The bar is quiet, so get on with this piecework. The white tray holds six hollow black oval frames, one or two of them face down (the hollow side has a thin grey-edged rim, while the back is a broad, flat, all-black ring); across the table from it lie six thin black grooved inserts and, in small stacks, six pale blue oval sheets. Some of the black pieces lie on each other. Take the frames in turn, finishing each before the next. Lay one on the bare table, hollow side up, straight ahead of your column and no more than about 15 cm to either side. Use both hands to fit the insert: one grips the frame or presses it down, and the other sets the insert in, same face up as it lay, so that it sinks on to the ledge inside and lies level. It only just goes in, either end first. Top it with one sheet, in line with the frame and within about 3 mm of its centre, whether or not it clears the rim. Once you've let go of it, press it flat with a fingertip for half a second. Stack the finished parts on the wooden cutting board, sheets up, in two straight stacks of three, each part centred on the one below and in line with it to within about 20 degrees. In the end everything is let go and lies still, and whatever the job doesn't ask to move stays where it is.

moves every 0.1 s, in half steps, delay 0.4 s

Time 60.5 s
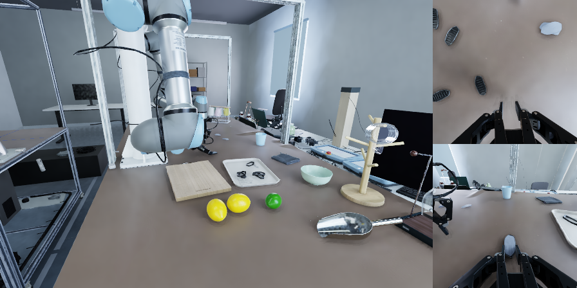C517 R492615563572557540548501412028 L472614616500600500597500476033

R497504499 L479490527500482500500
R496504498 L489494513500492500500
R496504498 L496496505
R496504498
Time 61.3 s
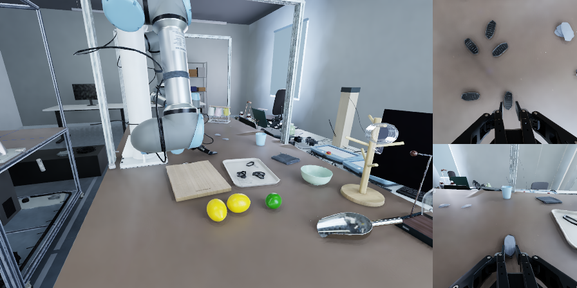C517 R492615563572557540548501412028 L462610630500600500600500502033

R497504499
R496504498
R496504498
R496504498
R496504498
R496500498
R497498499
R495486496
R496474493
R495462491
R495454491
R494452490
R496450489
R496450489
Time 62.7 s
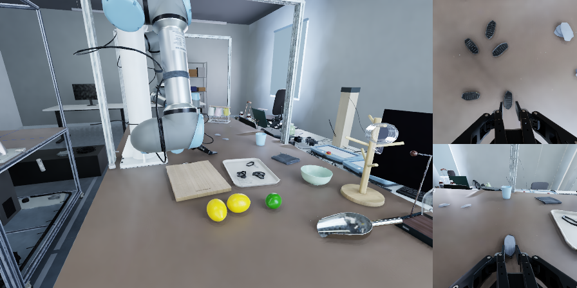C517 R492614562572557539548500412028 L462610629500600500600500502033

R497460490
R495460491
R495460491
R495456491
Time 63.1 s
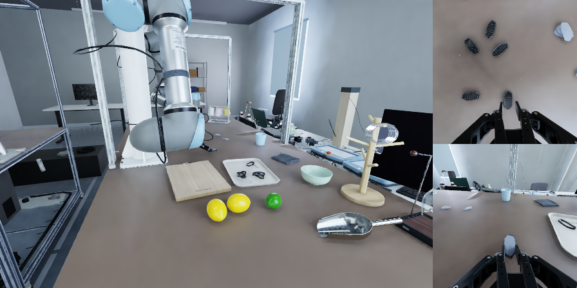C517 R492608561572557539548500412028 L462610629500600500600500502033

R497452490
R496450489
R496450489
R496450489
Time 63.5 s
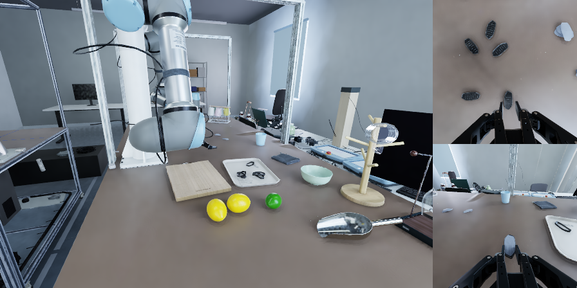C517 R492604560572557539548500412028 L462610629500600500600500502033

R497460490
R497460490
R497460490
R497456490
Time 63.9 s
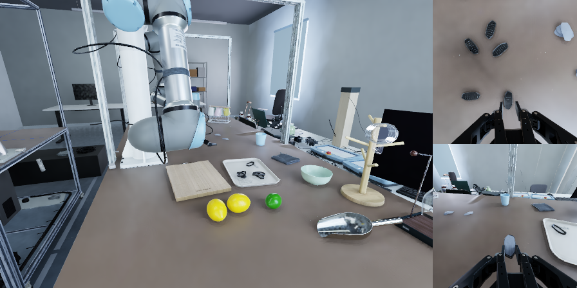C517 R492598558572557539548500412028 L462610629500600500600500502033

R497452490
R496450489
R496450489
R496450489
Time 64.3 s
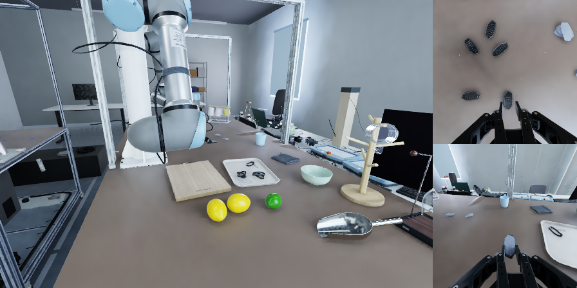C517 R492594557572557539548500412028 L462610629500600500600500502033

R495460491
R497472495
R496482498
R497490499
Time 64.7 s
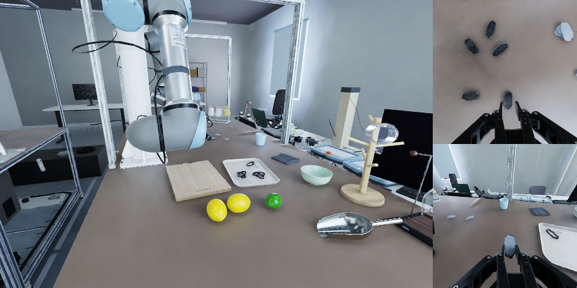C517 R491589556572557539548500412028 L462610629500600500600500502033

R497494499
R498494501
R498496501
hold
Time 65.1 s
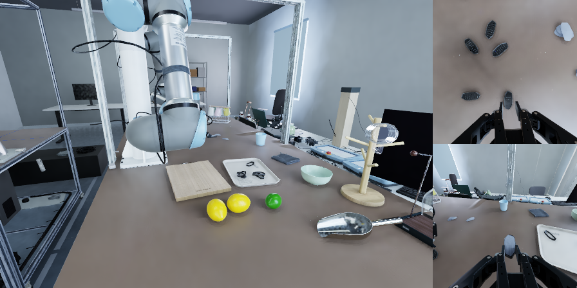C517 R491585555572557540548500412028 L462610629500600500600500502033

hold
R497504495499502503490
R493516481499504503490
R486532457499508505490
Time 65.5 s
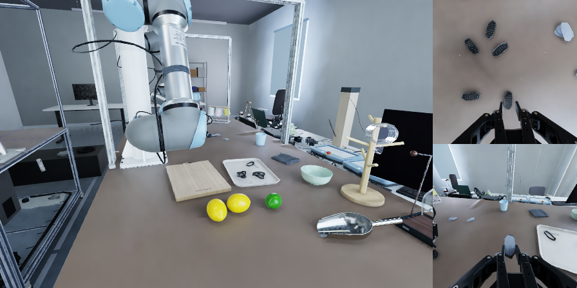C517 R491584555572557540548500412028 L462610629500600500600500502033

R477550430496514509490
R469566400494520510490
R464578373495526512490
R459586345494530510490
R458586323494534510490
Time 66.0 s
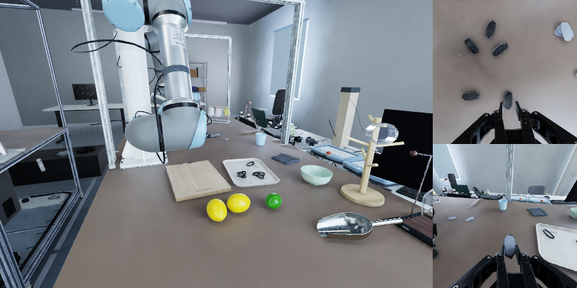C517 R490587552572558538546501411028 L462610629500600500600500502033

R459582306495536508490
R464574294495536503490
R470562288496536500490
R476550287498534497490
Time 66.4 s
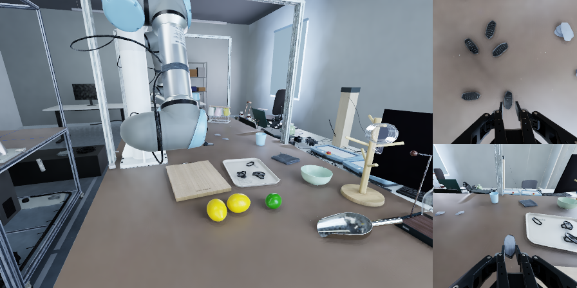C517 R486595539572562530538501407028 L462610629500600500600500502033

R483536291500532493490
R490522303501530490490
R497510318503526489490
R501500341502522487490
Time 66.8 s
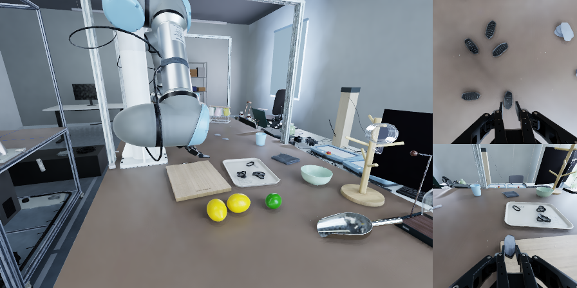C517 R481604515574564517523499403028 L462610629500600500600500502033

R506494364503518489490
R507492391503514489490
R507492421502510492490
R505494450501506495490
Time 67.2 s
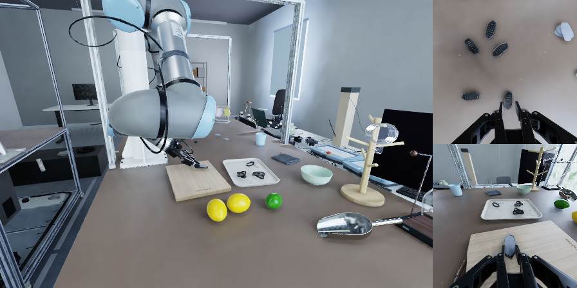C517 R479607491578562508511499401028 L462610629500600500600500502033

R503498470
R502498485
R502500492
R501500497
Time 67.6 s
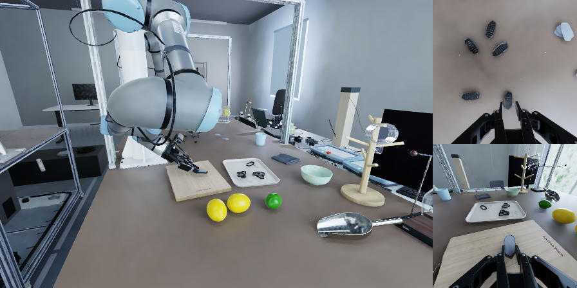C517 R480607476581558503504500400028 L462610629500600500600500502033

R501500497
hold
hold
hold
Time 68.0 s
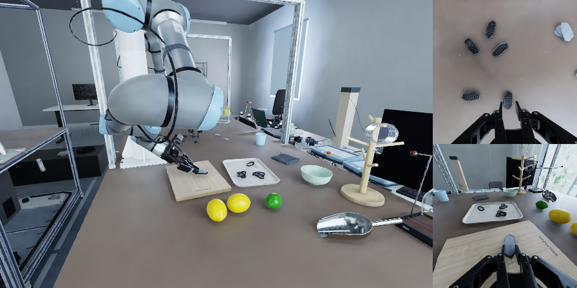C517 R480606474582558503503500400028 L462610629500600500600500502033

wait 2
R500512500500504500490
R500522500500508500490
R500524500500508500490
R501524502500508500490
R501518502
R501514502
R501510502
R500506500
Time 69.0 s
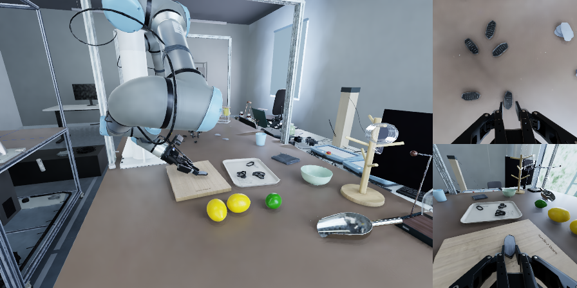C517 R480608474582558501501500400028 L462610629500600500600500502033

R500504500500500500514
R500502500500500500514
R500502500500500500514
R501502502502500499514
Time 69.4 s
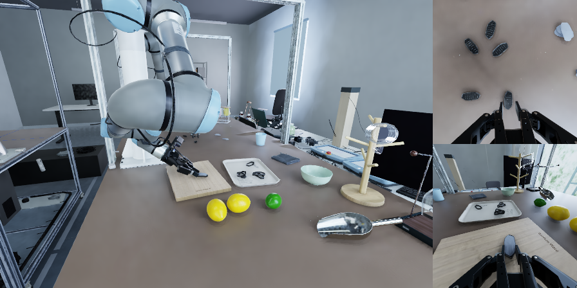C517 R480610474582558500499500400028 L462610629500600500600500502033

R501492502500500500508
R501482502
R503476501500500516500
R504470500501500532500
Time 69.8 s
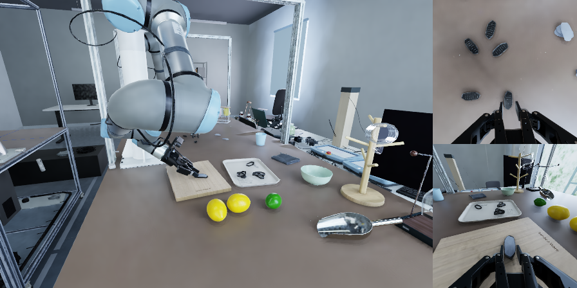C517 R480610474582558499499500400038 L462610629500600500600500502033

R506472499500500547500
R507470500500500556500
R505470501501498560500
R504470502503498563500
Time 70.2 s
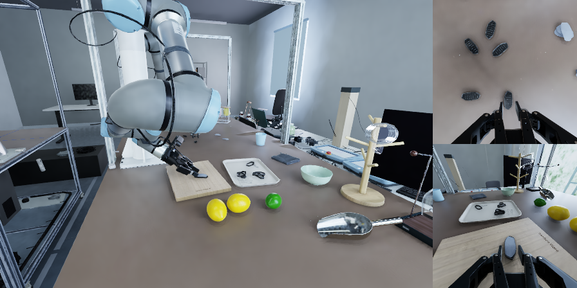C517 R480609474580560499499500400042 L462610629500600500600500502033

R502470503501498564500
R503468505502498566500
R503468505502498566500
R503466505502498566500
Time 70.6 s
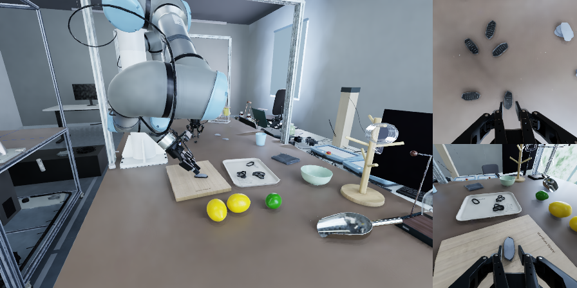C517 R481606474567575499498500400042 L462610629500600500600500502033

R502466503504498565500
R502466503504498565500
R502466503504498565500
R502466503501498564500
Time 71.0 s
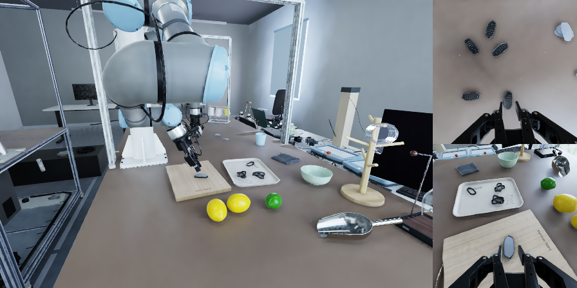C517 R482603474544590499498499400042 L462610629500600500600500502033

R502474503502498550500
R502480503502498534500
R501486502502500520500
R500492500501500509500
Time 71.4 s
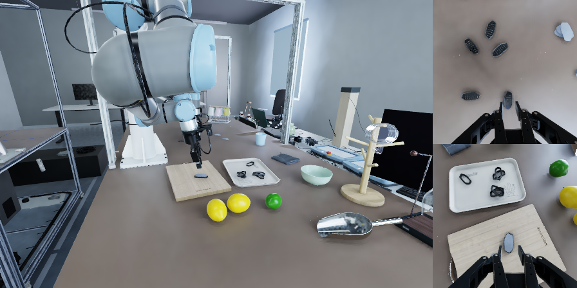C517 R482600474518598499499500400042 L462610629500600500600500502033

R500496500
hold
hold
hold
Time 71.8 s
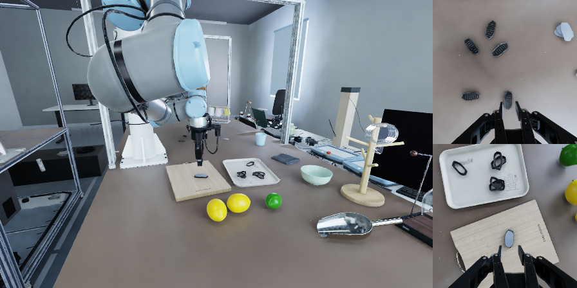C517 R483597475501600500499500400042 L462610629500600500600500502033

hold
hold
R513508502
R547528509497496499500
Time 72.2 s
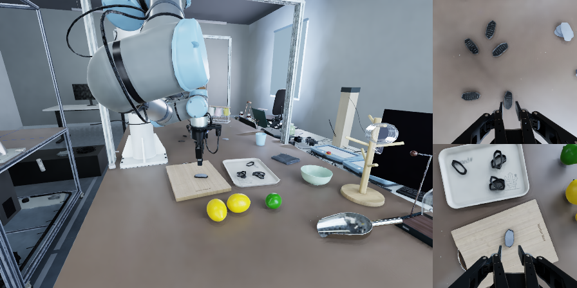C517 R483597475500600500499500400042 L462610629500600500600500502033

R602552516497492499500
R667572527495488499500
R731578537496484500500
R698562532497488499500
R735546535500486500500
R757524534501486502500
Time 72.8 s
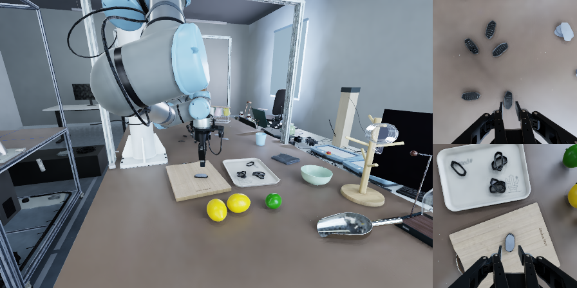C517 R490601476500600499501499400042 L462610629500600500600500502033

R709512527501490502500
R723494524503490501500
R709480520505490501500
R679476515504492500500
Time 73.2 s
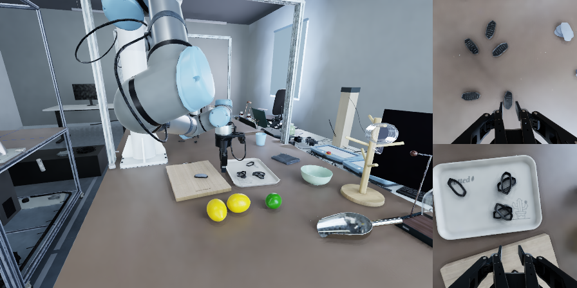C517 R517609480501600498507498400042 L462610629500600500600500502033

R629480510503494501500
R579484504
R542492501
R521496499
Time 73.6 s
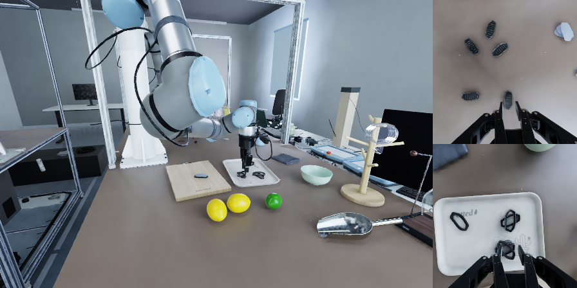C517 R540609483500600499511499401042 L462610629500600500600500502033

R509498499
R504498500
hold
hold
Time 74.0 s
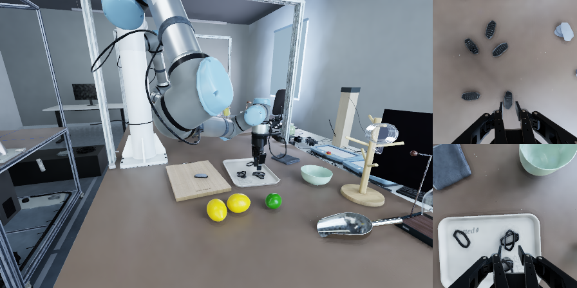C517 R552607484500600500513500401042 L462610629500600500600500502033

hold
hold
R500512500
R503524501
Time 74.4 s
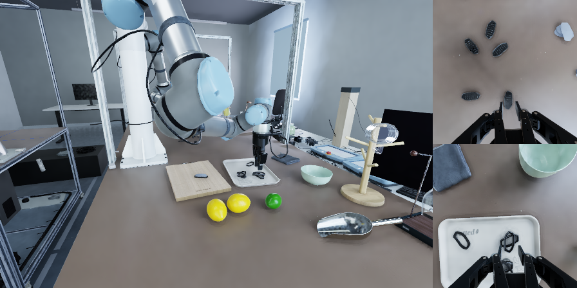C517 R553606484500600500513500401042 L462610629500600500600500502033

R504536502
R504544502
R504544502
R504538502
R501530502
R499522503
R498516501
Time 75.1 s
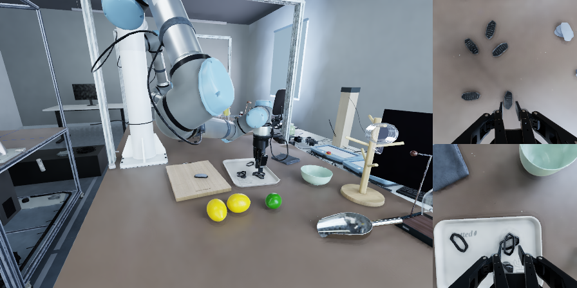C517 R554610483500600500513500401042 L462610629500600500600500502033

R498510501
R498508501
R498504501502500499460
R498504501502500499460
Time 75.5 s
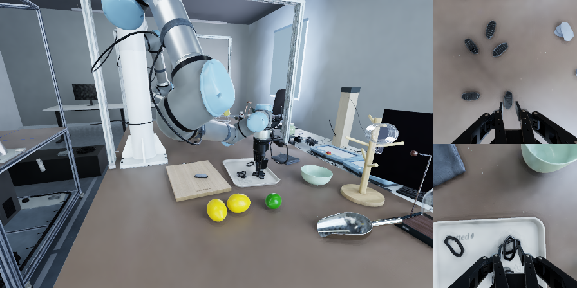C517 R554613484500600500513500401042 L462610629500600500600500502033

R498502501502500499460
hold
R499502498500500500470
R499502498498500501470
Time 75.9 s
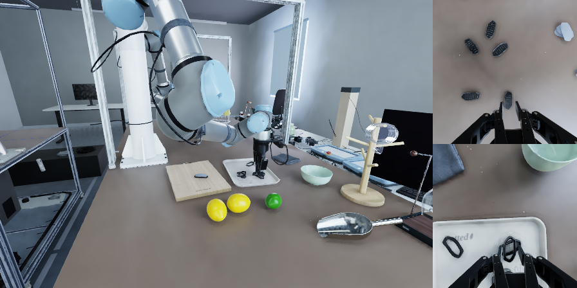C517 R554614484500600500513500401042 L462610629500600500600500502033

R499492498498500501470
R499484498
R497472502
R496460505
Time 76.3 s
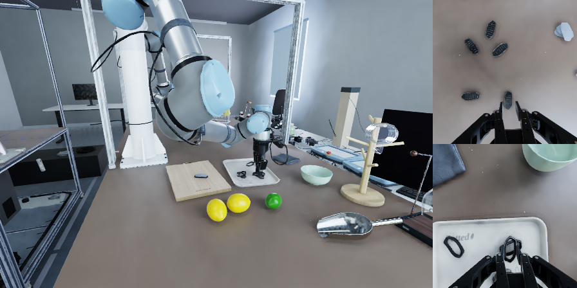C517 R554614484500600501513501401031 L462610629500600500600500502033

R497452507
R495450508
R496448509
R494448510
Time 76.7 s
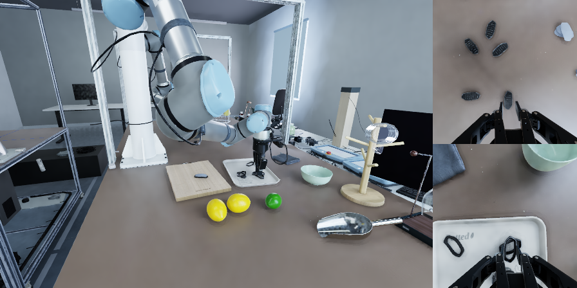C517 R554613484500600500513500401031 L462610629500600500600500502033

R495456508
R495456508
R495456508
R495454508
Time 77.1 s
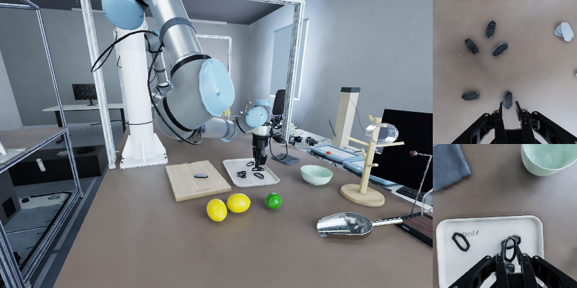C517 R553608485500600500513500401031 L462610629500600500600500502033

R495450508
R495448508
R493448509
R495456508
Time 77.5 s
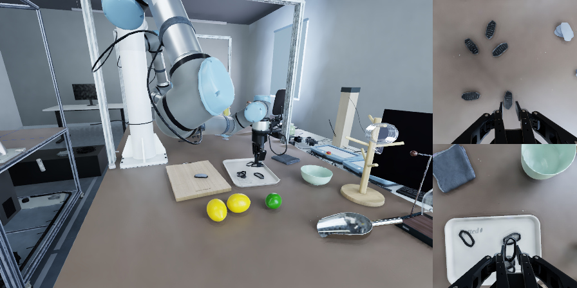C517 R552602486500600500513500401031 L462610629500600500600500502033

R499468505
R499480503
R501488502
R501492502
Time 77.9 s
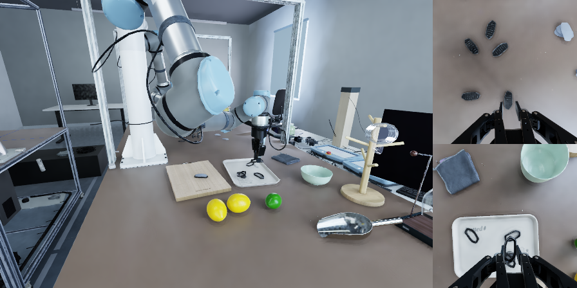C517 R551597487500600500513500401031 L462610629500600500600500502033

R501492502
R501494502
R501496502
hold
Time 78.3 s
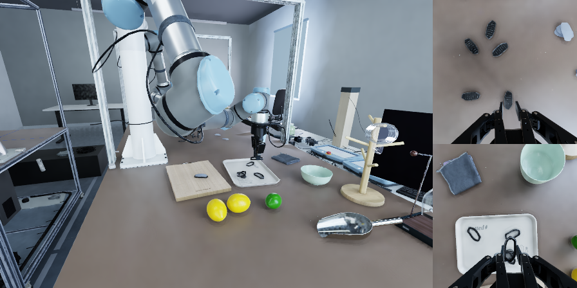C517 R551595487500600500513500401031 L462610629500600500600500502033

hold
hold
hold
R488514535500494500490
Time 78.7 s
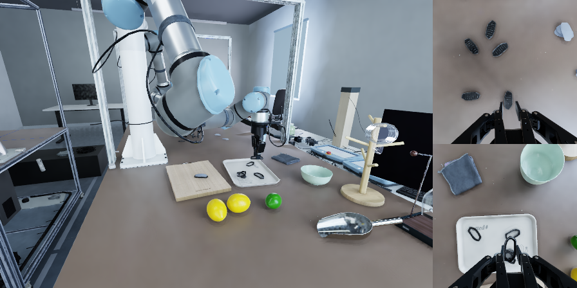C517 R551594487500600500513500401031 L462610629500600500600500502033

R447542627497482499490
R376578750496466500490
R382574733496468500490
R400558685497476499490
R336566746497466499490
R366550689500474500490
R281558769500464500490
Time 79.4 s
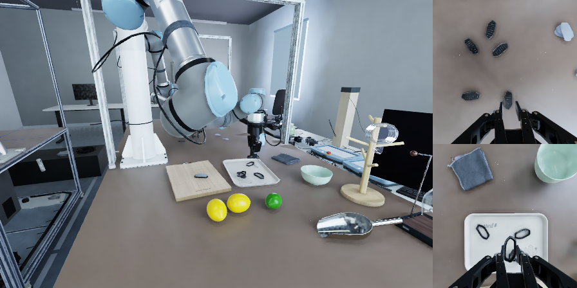C517 R544599505500600499522499402031 L462610629500600500600500502033

R319544712501472502490
R359532658501478502490
R323526677503476501490
R328520660503478501490
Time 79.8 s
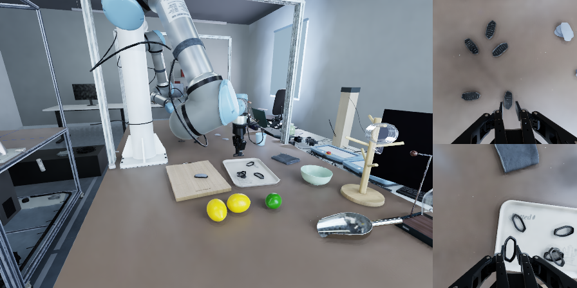C517 R528606531501600499533498406031 L462610629500600500600500502033

R358514629503482501490
R399510588503488501490
R440506547500492500490
R469504523
